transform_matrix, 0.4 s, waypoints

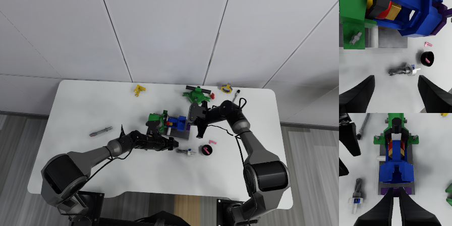R 358 -121 134, 8 54 -84, 99 -14 0, 8. L 265 -30 84, 15 -60 -78, -11 -80 59, 70. Camera 58 -45 958, 38 3 -92, 5 -100 -1
right matrix: 0.114 0.991 0.077 0.358 0.830 -0.137 0.541 -0.121 0.547 0.002 -0.837 0.134; gripper: 0.008
left matrix: 0.981 -0.114 0.154 0.265 0.002 -0.797 -0.604 -0.030 0.192 0.593 -0.782 0.084; gripper: 0.070

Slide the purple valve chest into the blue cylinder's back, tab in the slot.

right matrix: 0.130 0.989 0.069 0.360 0.815 -0.146 0.560 -0.115 0.564 -0.017 -0.826 0.132; gripper: 0.000
left matrix: 0.980 -0.119 0.161 0.265 0.002 -0.799 -0.602 -0.030 0.200 0.590 -0.782 0.084
